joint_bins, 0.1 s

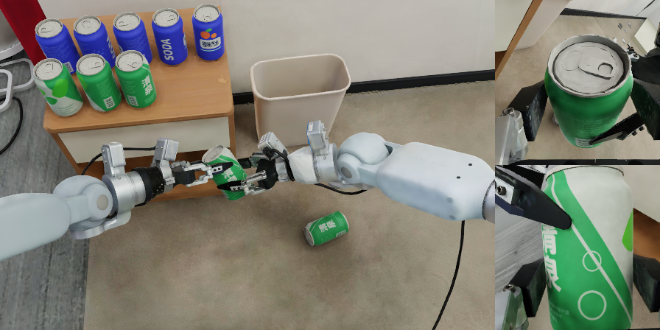R joints 14 43 -80 78 87 1 -37, 550 -32 359, 23 89 -39, 87 -37 -33, 65. L joints 147 53 -74 -87 -130 -5 27, 565 -26 391, 35 -85 -38, -56 -52 64, 65. Camera 86 1 1193, 50 -9 -86, -17 -98 0

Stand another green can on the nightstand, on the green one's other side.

128 128 128 128 128 128 128 60 128 128 128 127 128 127 127 62
